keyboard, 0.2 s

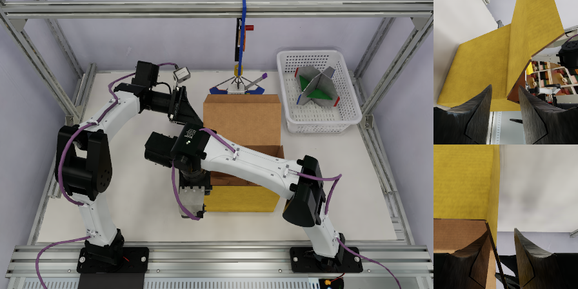R -58 750 377, 1 98 20, -100 2 -1, 30. L -53 715 502, 98 15 -13, 7 -89 -45, 35. Camera 954, -1 86 51, 100 1 0

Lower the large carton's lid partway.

R> r17 s1 j6 L> a22 r7 w2 i1 q7
